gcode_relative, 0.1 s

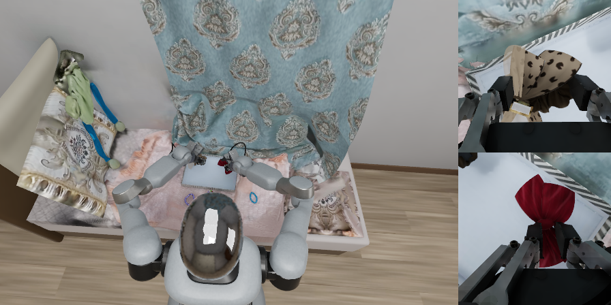R 639 -2 54, 43 29 -85, 55 -83 0, 18. L 673 164 58, 46 -25 -85, -47 -88 0, 61. Camera -117 -31 1390, 54 1 -84, 6 -100 3

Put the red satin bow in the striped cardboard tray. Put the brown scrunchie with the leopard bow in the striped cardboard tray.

T1 G91 G1 X0.2 Y0.5 Z-5.1 A-0.1 B-0.1 C0.2 S0.0
T2 G91 G1 X-0.8 Y-2.9 Z-6.7 A-0.5 B0.1 C0.0 S22.0
